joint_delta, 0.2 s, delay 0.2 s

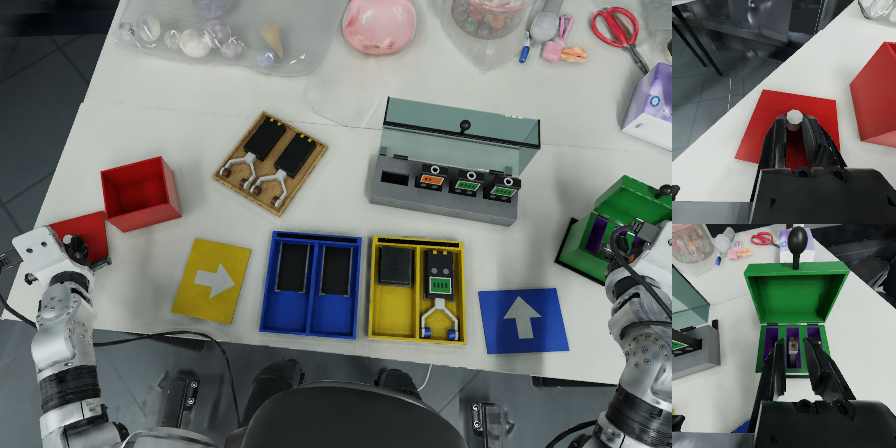R joints -20 -45 -24 -4 56 61 -18, 343 -362 96, 79 -28 -55, -34 -94 -1, 19. L joints 5 42 30 14 -44 25 6, 244 470 18, 69 53 -49, 60 -80 -1, 16. Camera 94 17 692, 34 5 -94, 15 -99 0

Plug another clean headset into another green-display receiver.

R498507534533465457521499 L500500500500500500500485
